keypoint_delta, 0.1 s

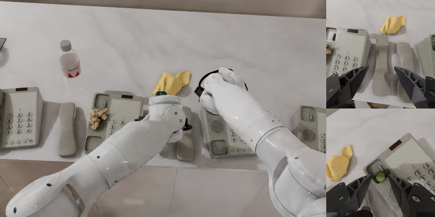R 205 787 657, 13 86 50, 83 18 -53, 40. L 25 781 571, -3 84 55, 100 0 6, 62. Camera 862, 4 77 63, 100 -5 0

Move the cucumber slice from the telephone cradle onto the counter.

R499503500511502494491498506 L500500500504500500495500500
